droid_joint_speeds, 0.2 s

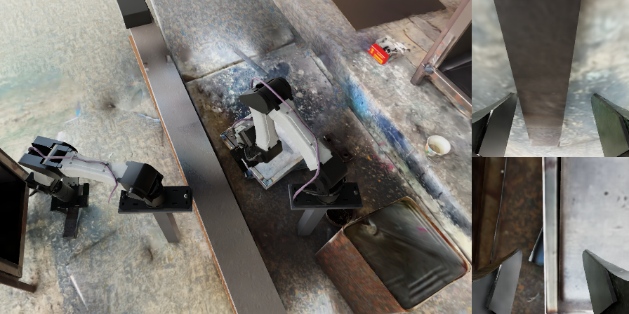R joints 39 157 46 54 5 2, 267 -48 132, 47 27 -84, 58 -82 6, 70. L joints 71 188 119 -20 6 68, 121 646 15, 11 -2 -99, 6 -100 3, 86. Camera -387 54 1296, 50 -4 -86, -3 -100 3

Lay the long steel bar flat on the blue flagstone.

[0.01, 0.29, 0.19, 0.07, 0.00, 0.01, 0.20, 0.00, -0.01, -0.02, 0.01, 0.00, 0.00, 0.00]
